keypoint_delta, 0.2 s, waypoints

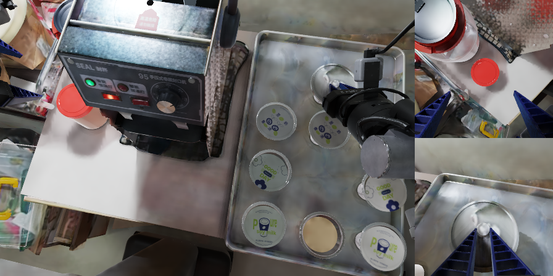R 280 614 282, -6 62 78, 100 0 8, 22. L -369 459 248, 30 94 18, 52 0 -85, 103. Camera 710, -5 97 25, 100 5 0

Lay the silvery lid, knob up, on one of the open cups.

R499504499507500501494500500 L500500500502500496498500504
